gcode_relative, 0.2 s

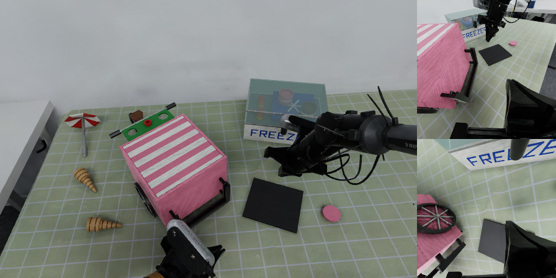R 395 -149 44, 26 27 -93, -16 -93 -32, 0. L 188 16 84, 56 -64 -53, -77 -64 -4, 0. Camera 17 9 606, 66 3 -75, 0 -100 -5

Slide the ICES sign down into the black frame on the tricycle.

T1 G91 G1 X2.4 Y2.7 Z-16.8 A0.7 B2.7 C-0.6 S0.0
T2 G91 G1 X11.8 Y-16.2 Z-18.4 A1.4 B-1.3 C-0.4 S0.0
